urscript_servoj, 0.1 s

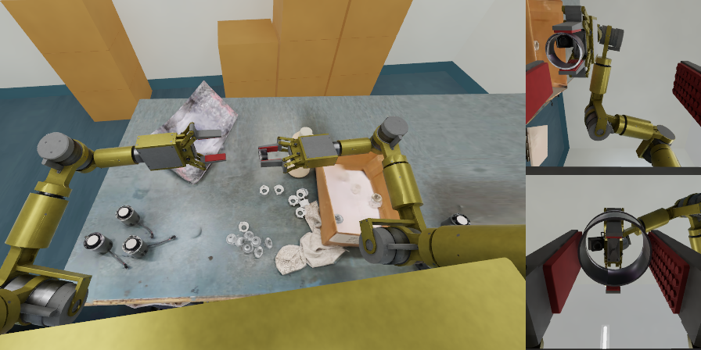R joints -67 103 -81 80 76 -96 -79, 477 -72 293, 0 100 -1, -100 0 0, 44. L joints -112 -86 109 -88 -95 71 -20, 477 36 351, 0 -100 1, 1 1 100, 81. Torso joints 284. Base. Head -8 55. Camera 64 -8 794, 57 -8 -82, -14 -99 1
servoj([-1.1663, 1.7890, -1.4193, 1.3879, 1.3210, -1.6771, -1.3794]) # right
rq_move(120) # right
servoj([-1.9616, -1.5070, 1.8974, -1.5367, -1.6576, 1.2436, -0.3405]) # left
rq_move(7) # left
set_torso([0.284])
set_base([0.000, 0.000, 0.0000])
set_head([-0.1366, 0.9569])

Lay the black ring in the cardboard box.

rq_move(148) # right
servoj([-1.9681, -1.4827, 1.8802, -1.5560, -1.6744, 1.2586, -0.3584]) # left
rq_move(6) # left
set_base([0.000, 0.000, 0.0002])
set_head([-0.1360, 0.9554])
